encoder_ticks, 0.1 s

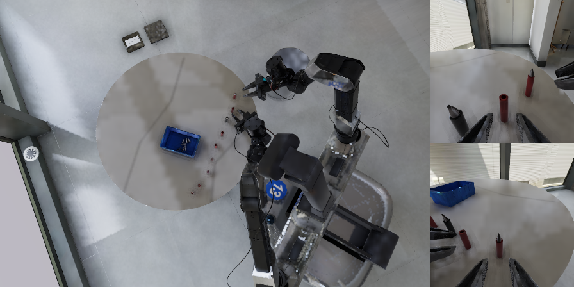R joints -3 88 -37 -40 31 -24, 411 -262 487, 65 48 -59, 59 -81 -1, 25. L joints -63 140 -103 -34 43 11, 398 -166 467, 79 -35 -50, -41 -91 -2, 28. Camera 313 165 1508, 9 -16 -98, -86 -51 0
2017,3052,1630,1595,2398,1776,25,1331,3644,873,1664,2532,2172,28

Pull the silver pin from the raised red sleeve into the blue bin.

2017,3053,1630,1595,2399,1775,26,1338,3534,998,1618,2439,2218,21
